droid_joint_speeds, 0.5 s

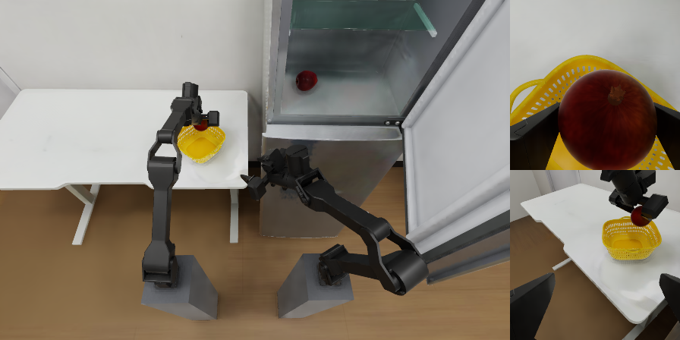R joints 29 70 36 8 -25 -4, 288 -11 278, 52 76 -39, 79 -60 -11, 86. L joints -4 146 127 -39 2 -2, 617 205 134, 53 -6 -84, -5 -100 4, 66. Camera -161 8 964, 54 -3 -84, -2 -100 3

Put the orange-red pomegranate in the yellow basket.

[0.00, 0.00, 0.00, 0.00, 0.00, 0.00, 0.00, 0.01, 0.01, -0.02, 0.02, 0.00, 0.05, 0.32]
